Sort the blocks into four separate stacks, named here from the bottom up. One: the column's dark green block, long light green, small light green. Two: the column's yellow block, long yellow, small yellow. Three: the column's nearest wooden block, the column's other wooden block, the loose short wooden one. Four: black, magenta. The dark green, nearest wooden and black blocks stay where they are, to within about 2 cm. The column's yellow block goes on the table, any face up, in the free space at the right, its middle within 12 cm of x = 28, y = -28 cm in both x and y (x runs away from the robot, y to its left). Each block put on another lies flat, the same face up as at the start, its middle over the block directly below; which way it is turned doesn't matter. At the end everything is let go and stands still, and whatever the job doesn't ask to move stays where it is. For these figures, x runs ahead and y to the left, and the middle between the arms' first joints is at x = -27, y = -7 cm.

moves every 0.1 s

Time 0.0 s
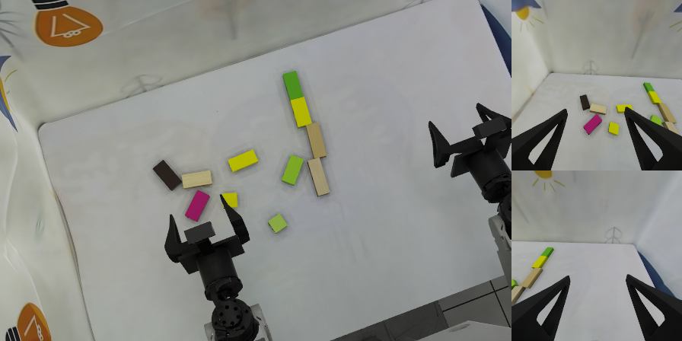C580 R587777328468537587594498535089e638763177 L473775287469537588594496535089e533763140

L501501501e500500501
R499500498 L505502506500500498500e500502504
R499500498 L507504511e498504508
L510507517500500496500e496506513
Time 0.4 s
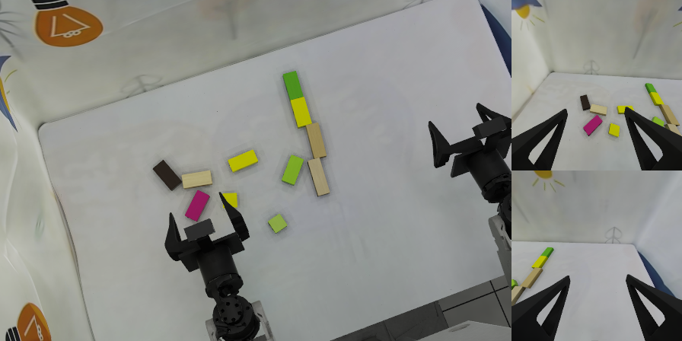C580 R587777328468537587594498535089e638763177 L472776288467537587593496537089e533764141

L515509522500501494500e495507517
L516510526499501494500e493508520
L519511530498501494500e491509523
L522511533498501494500e490510526
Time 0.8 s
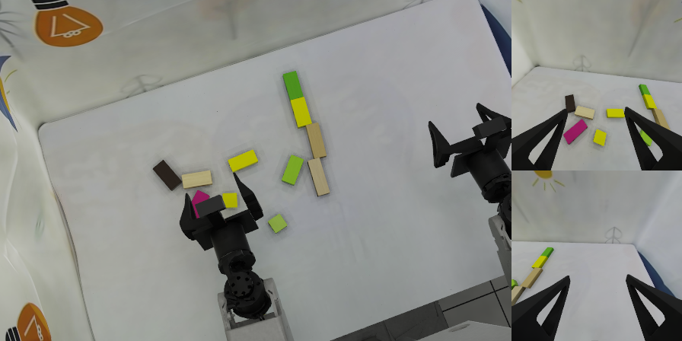C580 R587777328468537587594498535089e638763177 L480781299471541586592489537089e530767149

L524511535497502494500e490510528
L526513536496502494500e489509530
L528513537496502495500e488509532
L530512537496503495500e487508533
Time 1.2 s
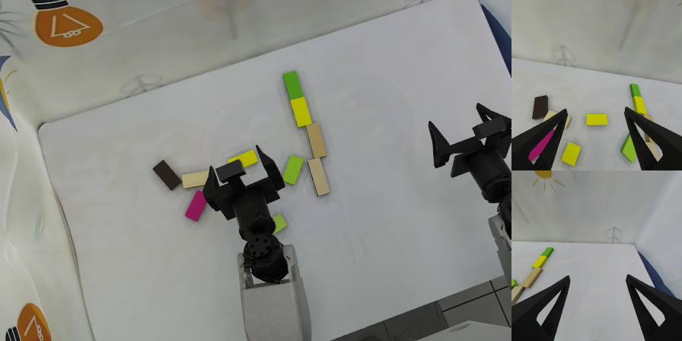C580 R587777328468537587594498535089e638763177 L490788313476548584592484536089e526770161

L530512536495503496500e487507534
L530512535494504497500e486506535
L531511534493504498500e486505536
L529510531493504500500e486503535
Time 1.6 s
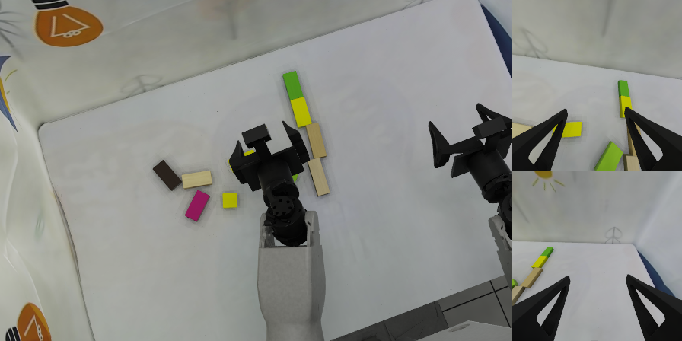C580 R587777328468537587594498535089e638763177 L501793324480556581592483534089e521772172

L528509529493504501500e486502534
L525509526493504501500e487501533
L523509524493504502500e487500532
L520508521493504503500e488499530
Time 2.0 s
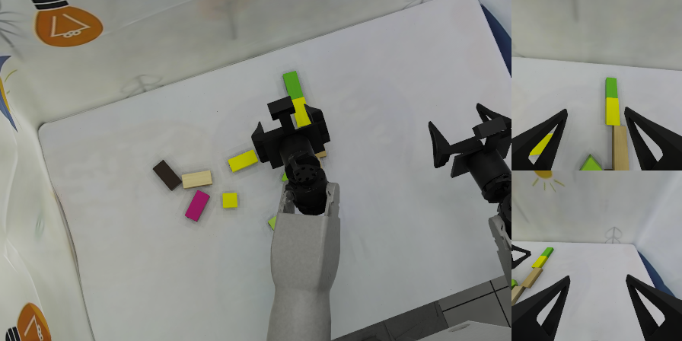C580 R587777328468537587594498535089e638763177 L513798334483564574594489531089e516773185

L518507518493504503500e488498528
L514506515494503503500e490498525
L512505513495503503500e491497522
L510504511495503503500e492497519
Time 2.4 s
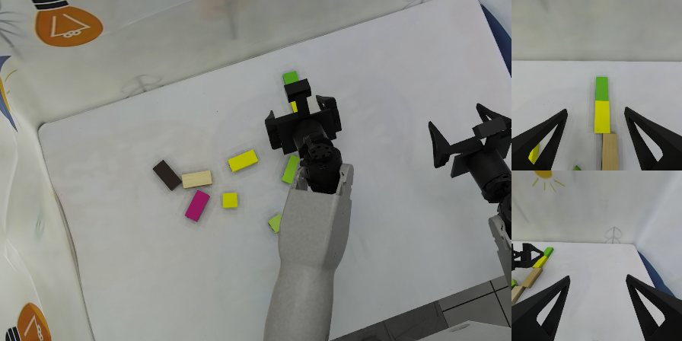C580 R587777328468537587594498535089e638763177 L518801339482570569596496529089e512772194

L508503508496502503500e494498515
L506501506497502502500e496498511
L505501504e497499507
L504501502e499499503
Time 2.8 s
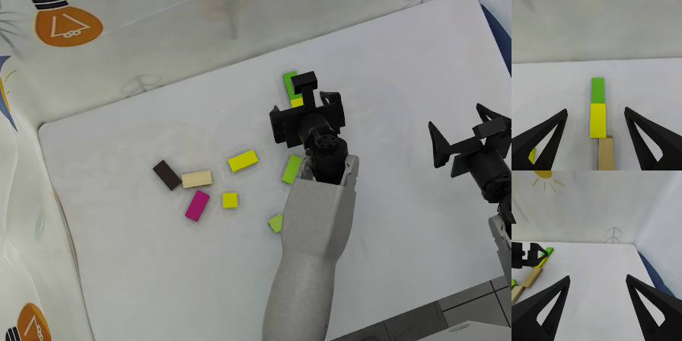C580 R587777328468537587594498535089e638763177 L519802341481571567596500527089e510771198

L503501501
L503500500
L503500500
L503500500
L503500500
L503500500
L503500500
L502500500
hold
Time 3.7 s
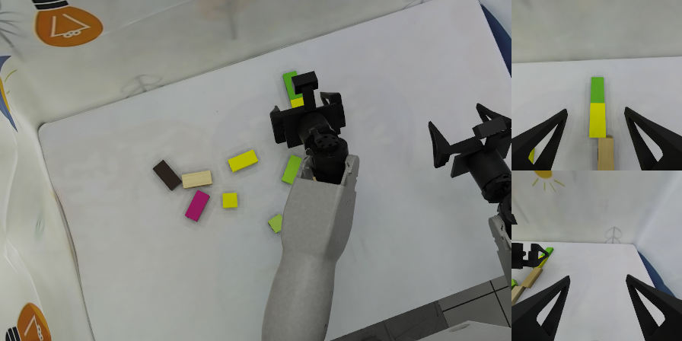C580 R587777328468537587594498535089e638763177 L520802341481572567596500527089e510771198

hold
L501503500500500500461
L501506501500500500461
L500509501500500500476
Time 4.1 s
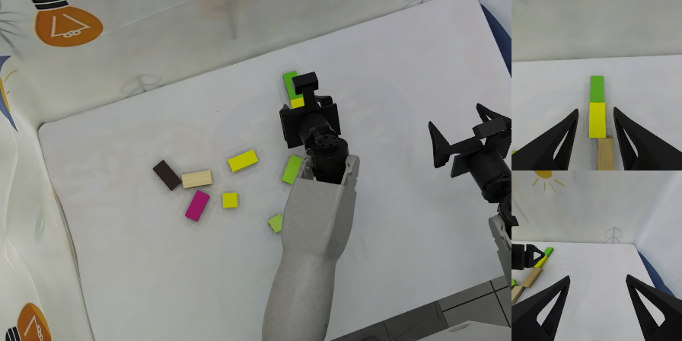C580 R587777328468537587594498535089e638763177 L520804341481572567596500527051e510771198

L500509501
L500508501
L500507500e492499500
L499508500e491499500
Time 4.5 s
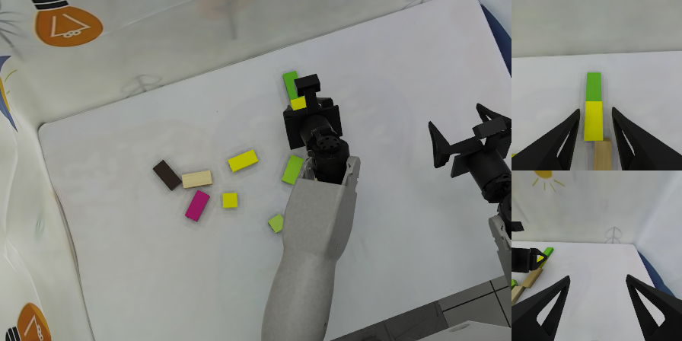C580 R587777328468537587594498535089e638763177 L522807341483572567597499526050e509771199

L496505501
L496505501
L498505501
L498504501501500501460
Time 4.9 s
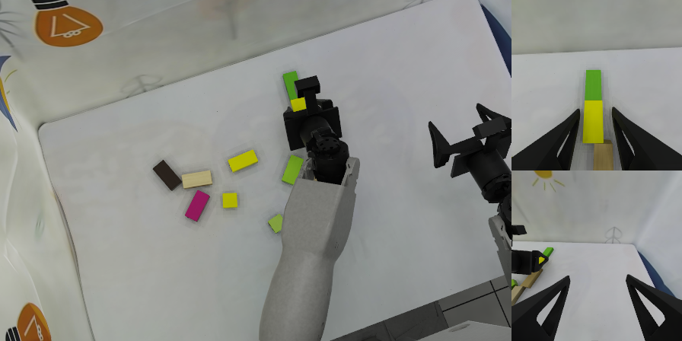C580 R587777328468537587594498535089e638763177 L521809341482572567597500526043e508771199

L498503500501500501460
L497501500501500501464
L498500500500500500473
L499500500500500500473
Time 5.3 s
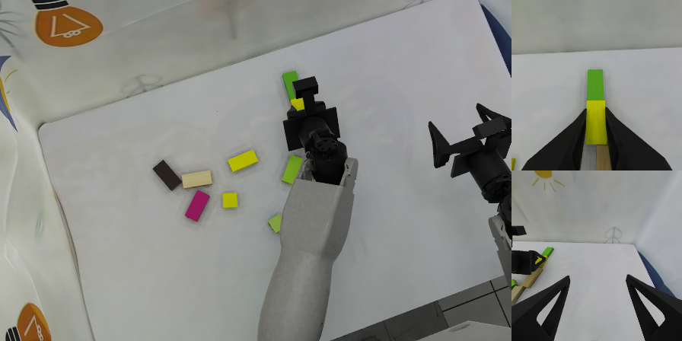C580 R587777328468537587594498535089e638763177 L521810341482572567597500526028e508771199

L499500501500500500473
L501494498
L504488497
L511477500500502500490
L516470505500505500490
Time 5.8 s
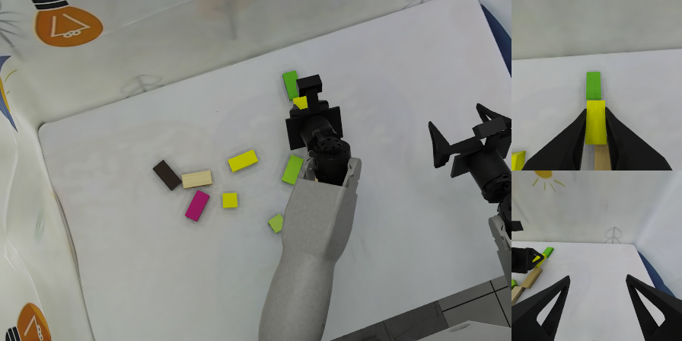C580 R587777328468537587594498535089e638763177 L522805341483572567597501524028e508771200

L532473515501511499490
L545477524501515499490
L549489527501517500490
L544500526501515500490e482488537
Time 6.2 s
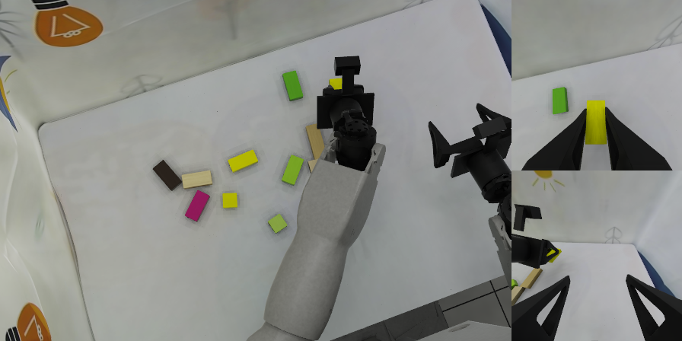C580 R587777328468537587594498535089e638763177 L541799349499572569600499503028e506769208

L531510520501511501490e481488531
L518515517501508501490
L502514512501503501490
L498513505
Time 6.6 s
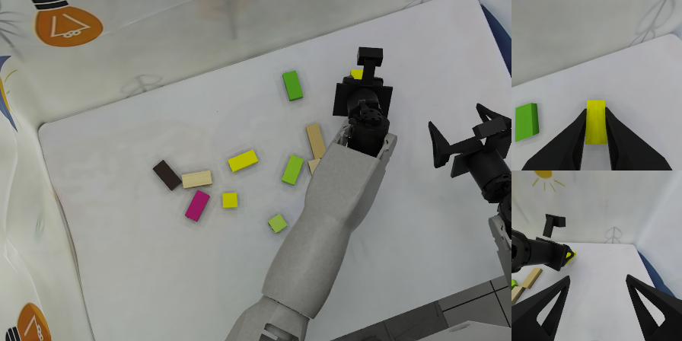C580 R587777328468537587594498535089e638763177 L549804354505572569600500493028e502766217

L499507501
Le494498504
Le494498503
L499498501
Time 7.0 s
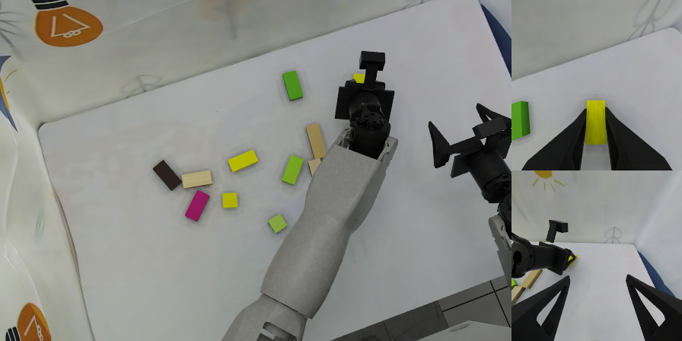C580 R587777328468537587594498535089e638763177 L551807353506572569600499491028e501765217

L497497503
L498497502
hold
hold
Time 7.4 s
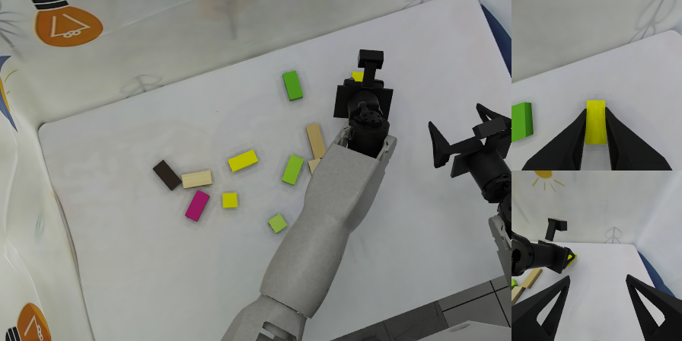C580 R587777328468537587594498535089e638763177 L550806353506572569600499492028e501765217

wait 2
L499504500
L498506501500501500490
L498506501
L497507500
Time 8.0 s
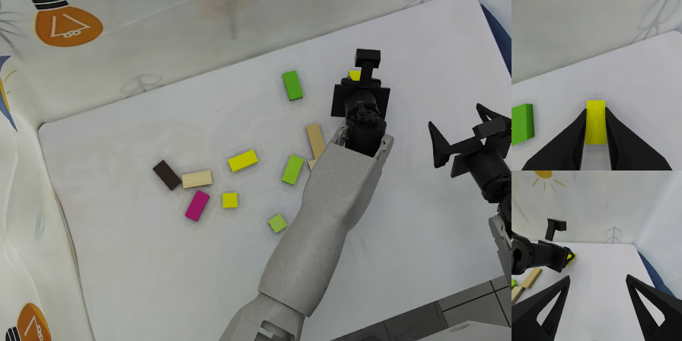C580 R587777328468537587594498535089e638763177 L549807354506571570600500492028e500765218

L499508500e491497504
L501509499e491496505
L498505500499500500527
L495501502500499501527
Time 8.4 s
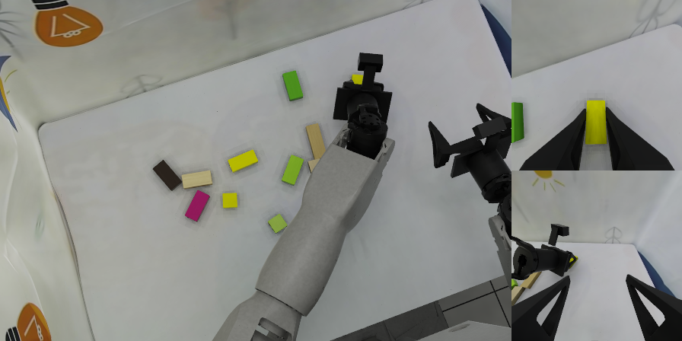C580 R587777328468537587594498535089e638763177 L550809354507572570600500491039e498764219

L497500501500500500524
L499501500500500500506
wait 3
L501496500
L500490500
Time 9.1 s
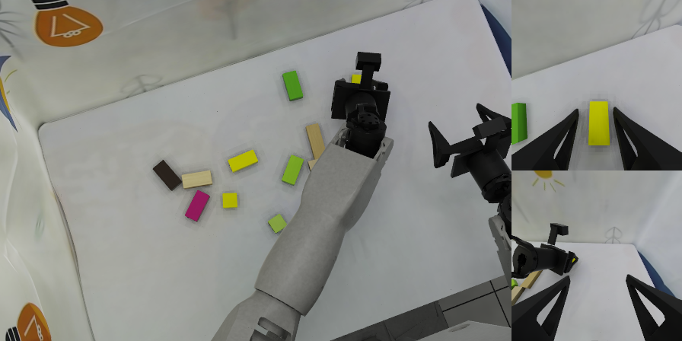C580 R587777328468537587594498535089e638763177 L550809354506571570600500491054e498764219

L498482498
L497475496500499500500
L488479485501494500493
L481485475502490499493e490507474
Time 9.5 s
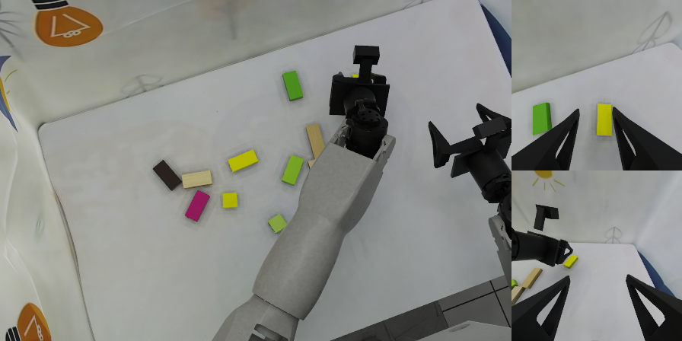C580 R587777328468537587594498535089e638763177 L545797352501569572600500498049e497765215

L475497461502487499500e491510459
L468502456503485500500
L470507457503485500500
L475510462502487500500
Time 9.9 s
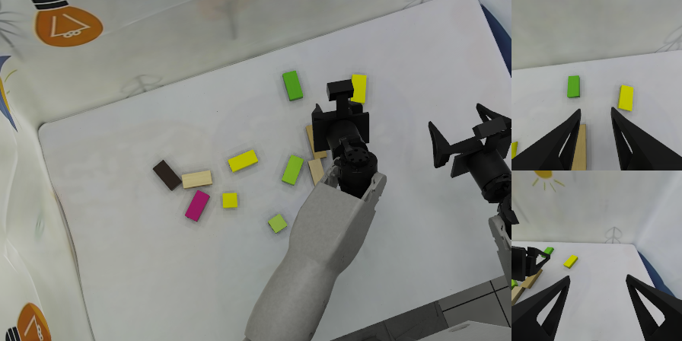C580 R587777328468537587594498535089e638763177 L533798337486566574598500519047e495769199

L481510471502490500500e518509462
L484510478502492501500e523508467
L494511485501495500500
L506513489
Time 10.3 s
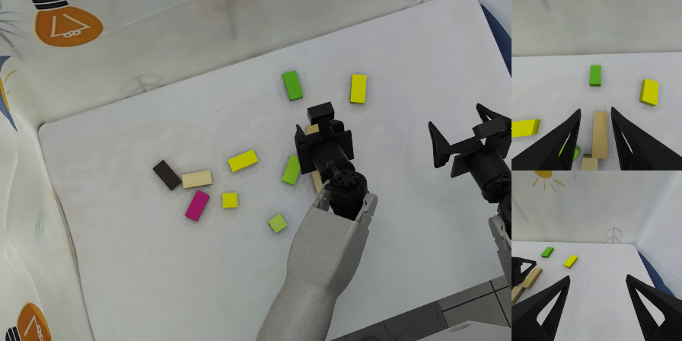C580 R587777328468537587594498535089e638763177 L525801330476564573596502529047e500771189

L504507496e514503493
Le512502496
hold
L506502498
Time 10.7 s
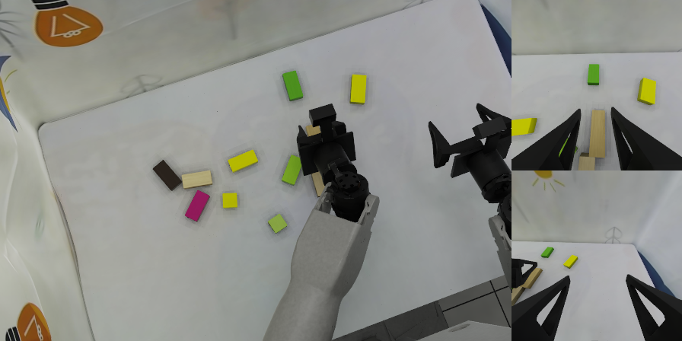C580 R587777328468537587594498535089e638763177 L526801330477563574596500529047e503772187

L503501499
hold
hold
hold
L501507498500502500500
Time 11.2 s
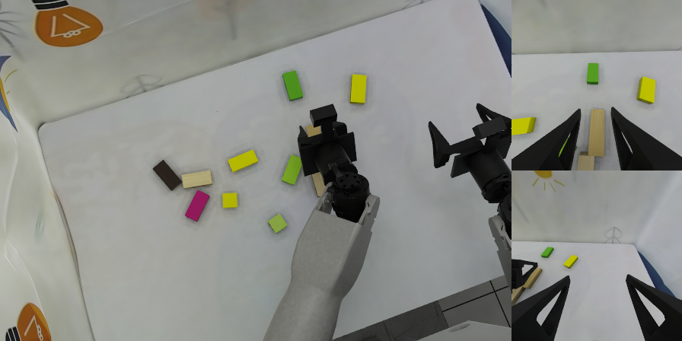C580 R587777328468537587594498535089e638763177 L526801330477564574596500529047e503772187

L502512497500504500500
L501513497500504500500e502501493
L497510498e508501493
L498508498
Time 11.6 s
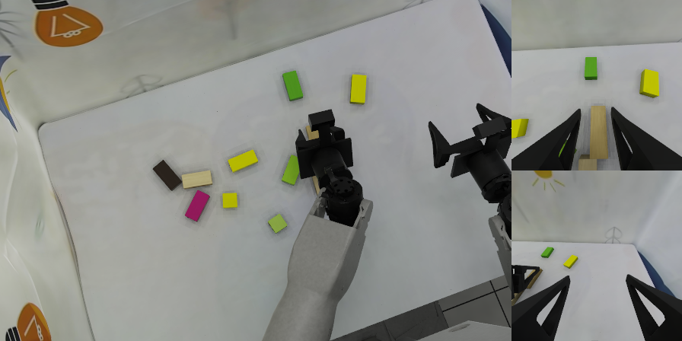C580 R587777328468537587594498535089e638763177 L526806329481564574597500524047e503772185

L503507499
L502505500
L501505501e510501498
L500505501e512501497
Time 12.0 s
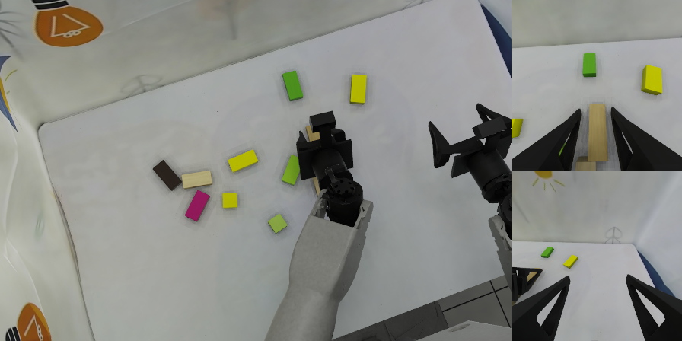C580 R587777328468537587594498535089e638763177 L527809329481564574597501524047e504772185

L503505499
L502503500500500500460
L500500501501500501460
L500500501501500501468
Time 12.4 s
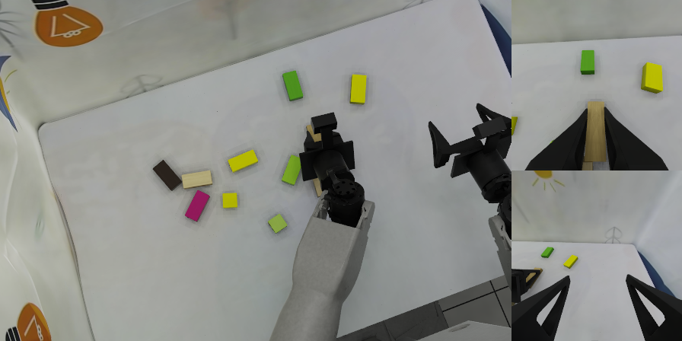C580 R587777328468537587594498535089e638763177 L528810329481564574597500524024e507772184

L499500500500499500476e505500499
L499499501501499500476e505501499
L500499500501500500476
hold
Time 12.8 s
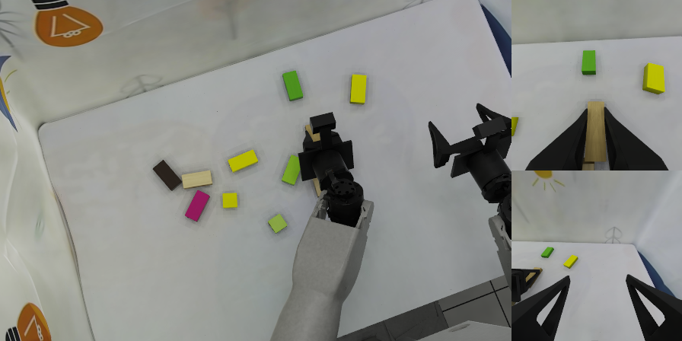C580 R587777328468537587594498535089e638763177 L527810329481564574597500524024e507772184

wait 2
L500495503
L499490505
L499483502
L500475500500502500490
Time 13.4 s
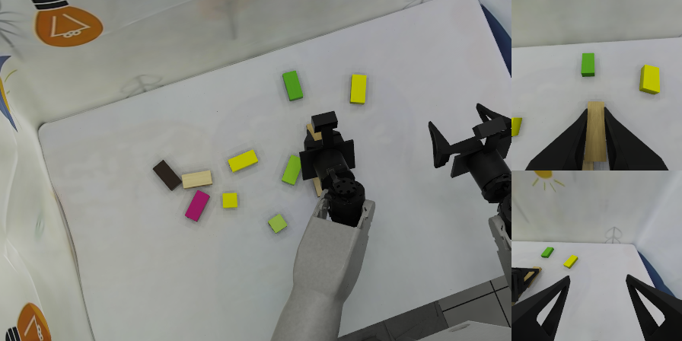C580 R587777328468537587594498535089e638763177 L528807329482564575597501523024e506772183

L501477488500507500490
L503484475500512499490
L499495464499514501490
L498504459498514502490
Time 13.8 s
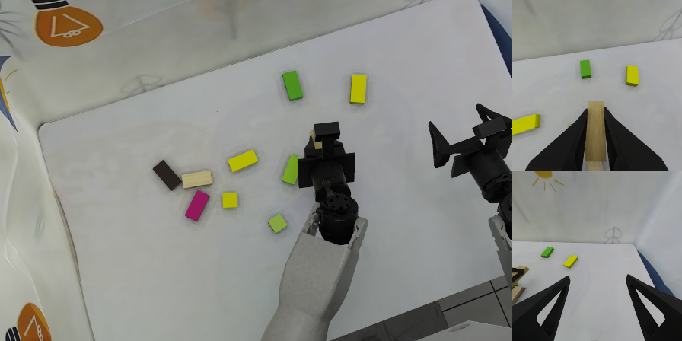C580 R587777328468537587594498535089e638763177 L529799321494563577600500508024e497771177

L500507465499513501490
L499506473499510501490
L497506485500506501490
L499504493500503500490e483494498
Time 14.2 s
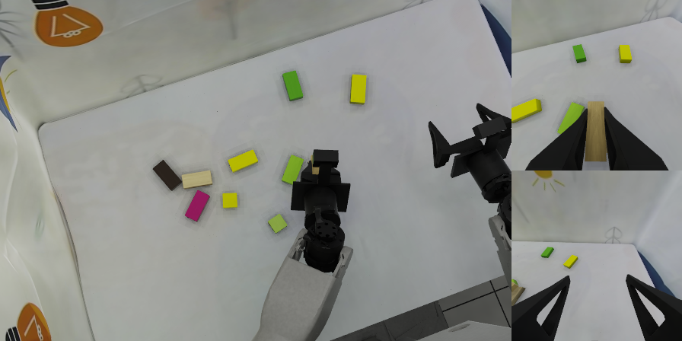C580 R587777328468537587594498535089e638763177 L529803311503564577600501496024e486767169

L501502497e490497501
hold
L499499501
L499498502
L499498502
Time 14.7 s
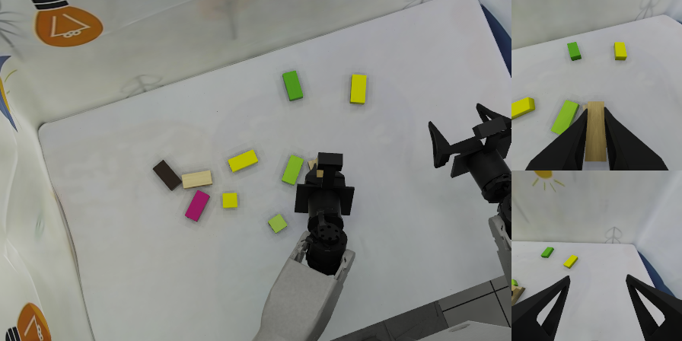C580 R587777328468537587594498535089e638763177 L531803310505565576600500494024e484767169

L499498501
hold
hold
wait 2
L500503500
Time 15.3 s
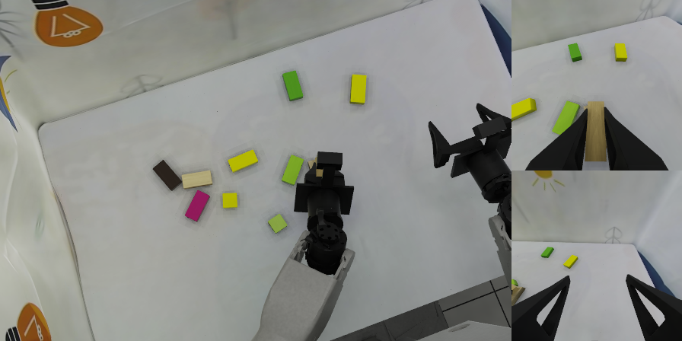C580 R587777328468537587594498535089e638763177 L530803310505564576600500494024e484767169

L499507501
L499507500
L499507500
L500507500
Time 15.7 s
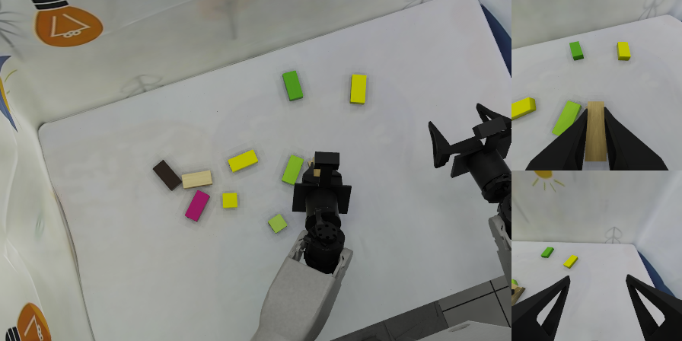C580 R587777328468537587594498535089e638763177 L529805311504564577600500495024e484767169

L500507500e494498502
L500505500500501500528e493498503
L499503500500501500528
L499502500500500500523
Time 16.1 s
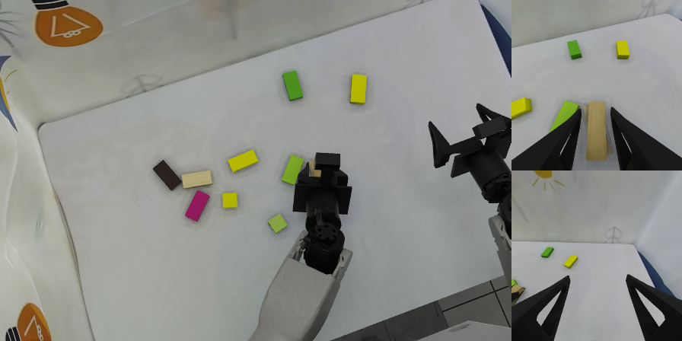C580 R587777328468537587594498535089e638763177 L530806311505564577600500494048e482766170

L500502499500500500505
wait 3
L499494500
L500487500
L498478500
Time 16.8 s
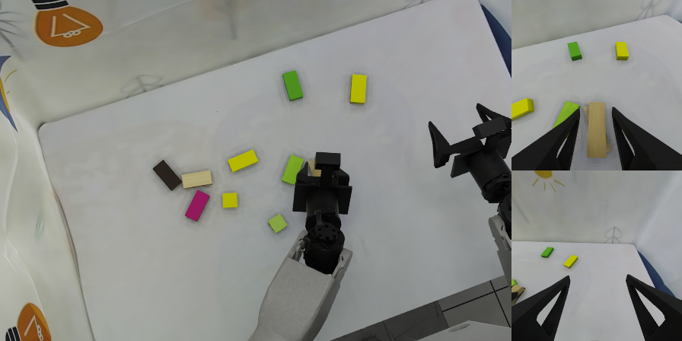C580 R587777328468537587594498535089e638763177 L530803311505564577600500494050e482766170

L495472501500498500500
L478478503500492500523
L466486504500488500523e500500499
L455497504499484500512e503501498
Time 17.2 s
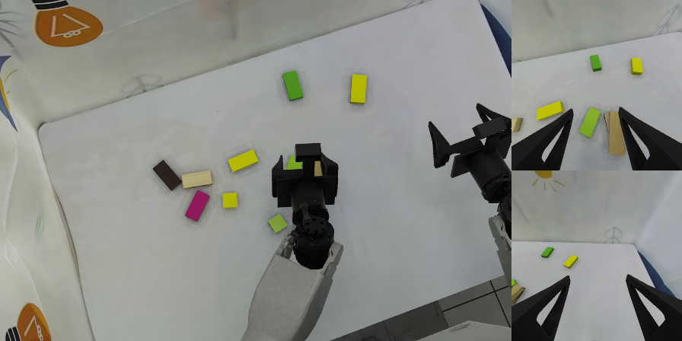C580 R587777328468537587594498535089e638763177 L518795313494563577600500507071e483766170

L449501506499482500500
L449507505499481499500
L455511505500483499500
L468514504500487499500
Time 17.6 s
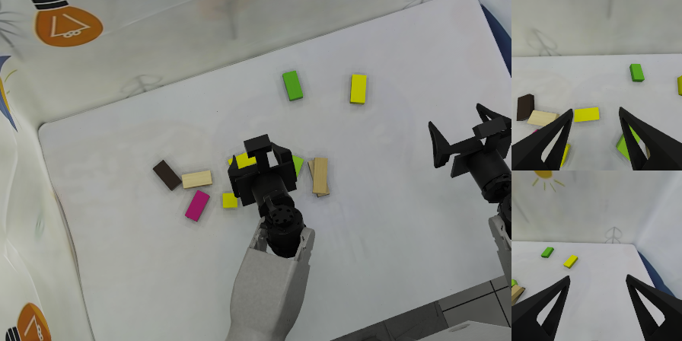C580 R587777328468537587594498535089e638763177 L497795315476563574595501530072e485767170

L476517502499490499500
L487514501499494499500e518505500
L496512500500497499500e518505499
L501508500
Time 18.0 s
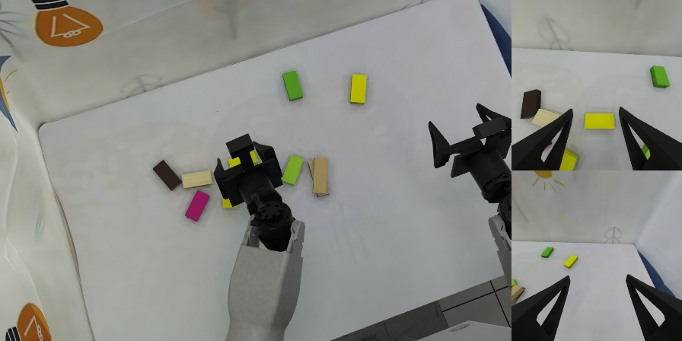C580 R587777328468537587594498535089e638763177 L490801316468563570591501540072e491769170

L504504499
L502500500
hold
hold
L501507499
